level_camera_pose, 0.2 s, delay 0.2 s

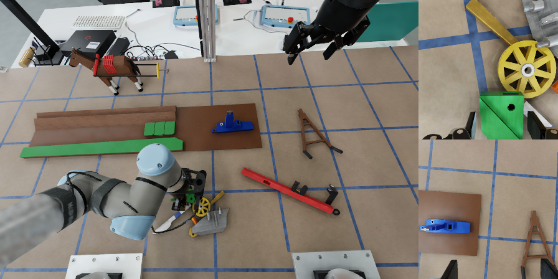R 232 334 367, -1 99 16, 99 -1 11, 88. L -112 674 77, 9 98 -15, -14 -13 -98, 60. Camera 696, -4 91 41, 100 5 0
R558584342499599516599499511088 L472668269509598485486487402060

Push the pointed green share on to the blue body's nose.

L472669269510598485486487402056
